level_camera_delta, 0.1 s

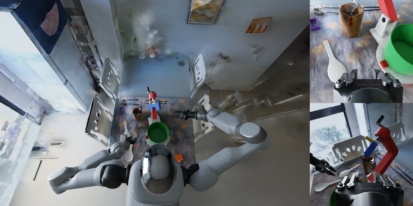R 176 1111 544, -85 45 26, 38 20 90, 38. L -144 1314 417, 26 80 55, 95 -13 -27, 39. Camera 1425, 2 87 50, 100 -2 0

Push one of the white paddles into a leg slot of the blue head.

R509502491509496502501 L488520482488494508501
